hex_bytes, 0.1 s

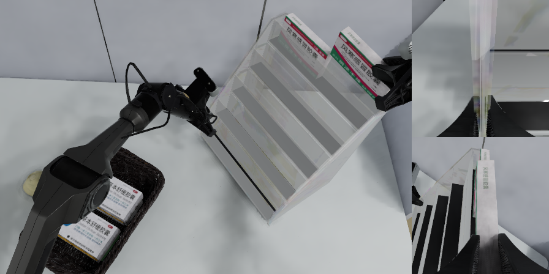R 325 485 426, -36 58 73, 82 -18 55, 17. L 39 816 541, 52 79 32, 55 -2 -83, 4. Camera 897, 3 86 50, 100 -4 0

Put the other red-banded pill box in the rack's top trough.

7D37FB8298217E7820DC1800800800800800800FFF
